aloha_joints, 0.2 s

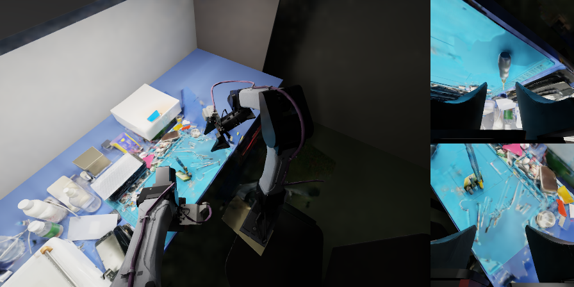R joints -41 103 65 -59 -62 -98, 307 -333 85, 54 70 -47, 79 -61 0, 86. L joints -49 113 79 -54 -8 97, 290 -2 39, 13 6 -99, -56 83 -2, 50. Camera 56 9 703, 30 -46 -83, -84 -54 0
[-0.851, 1.966, 1.385, -0.950, -0.136, 1.698, 0.57, -0.719, 1.799, 1.135, -1.025, -1.076, -1.706, 0.99]

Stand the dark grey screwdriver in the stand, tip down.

[-0.855, 1.978, 1.345, -0.915, -0.137, 1.701, 0.57, -0.719, 1.799, 1.135, -1.025, -1.076, -1.706, 1.00]
